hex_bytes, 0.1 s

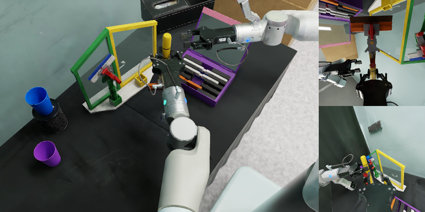R 82 575 573, -99 5 -12, -10 25 96, 38. L 19 570 522, -13 -2 99, -99 -5 -13, 22. Camera 840, 0 86 52, 100 0 0

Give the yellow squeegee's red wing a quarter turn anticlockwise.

78F7C380574C8137D6FFF78782E8027D57897D0FFF
